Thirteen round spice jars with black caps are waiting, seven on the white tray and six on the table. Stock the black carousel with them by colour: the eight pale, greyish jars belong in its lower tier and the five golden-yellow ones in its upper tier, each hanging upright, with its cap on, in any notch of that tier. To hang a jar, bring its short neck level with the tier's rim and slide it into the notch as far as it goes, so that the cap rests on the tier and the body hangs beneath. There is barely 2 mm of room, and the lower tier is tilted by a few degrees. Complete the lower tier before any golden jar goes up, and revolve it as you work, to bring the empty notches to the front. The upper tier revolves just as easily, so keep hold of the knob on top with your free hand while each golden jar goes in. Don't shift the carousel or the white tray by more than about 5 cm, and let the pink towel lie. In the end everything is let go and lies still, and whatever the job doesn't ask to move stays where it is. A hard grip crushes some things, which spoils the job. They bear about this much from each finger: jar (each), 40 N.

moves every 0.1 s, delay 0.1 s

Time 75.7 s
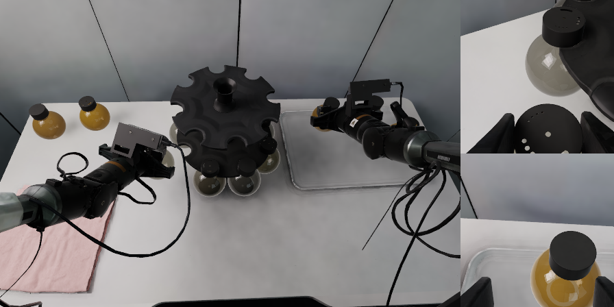C557 R569637376492554584600500510063 L460638346528555579594504465041

R509503508 L510496493501503499500
R507503507 L509496494501503499500
R506503506499502500500 L509496494501503500500
R506503506 L508495495
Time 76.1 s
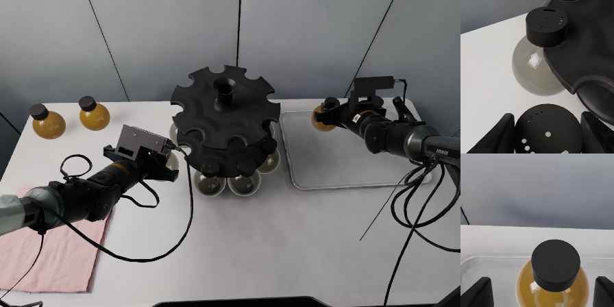C557 R572638379493554584600500508063 L463638344530555578593503462041

R506503506 L508496495501503500500
R506502505 L506496495
R504502503 L504496496
R502502501 L503496496
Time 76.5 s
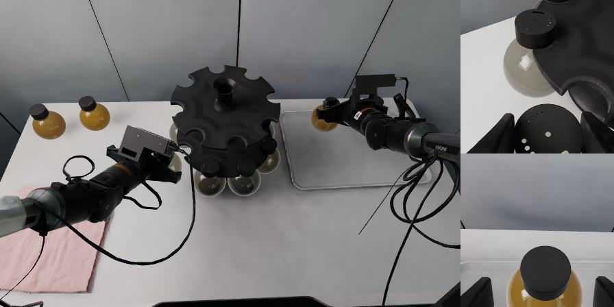C557 R574638381494555584600500506063 L464638344531554578592504460041

R501502500 L502497497
L502497497
L502498497
L501498497
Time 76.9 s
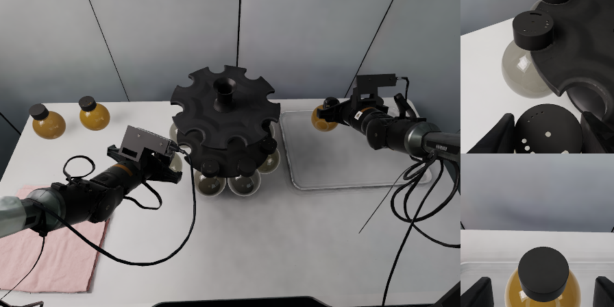C557 R574638381494555584600500507063 L465638344532554578592504460041

L501498497
L500499498
hold
hold
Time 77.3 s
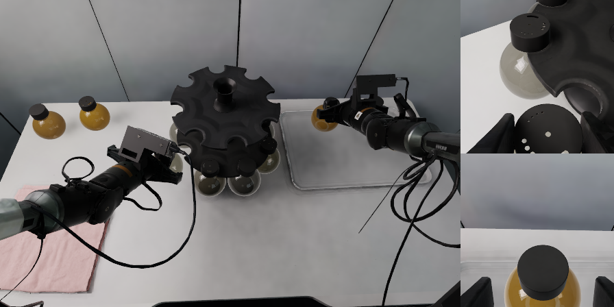C557 R574639381494555583600500507063 L465637343532554578591504460041

hold
L504501503501500499500
L509501507
L513501510501501498500
L514501513501501497500
L513501512501501497500
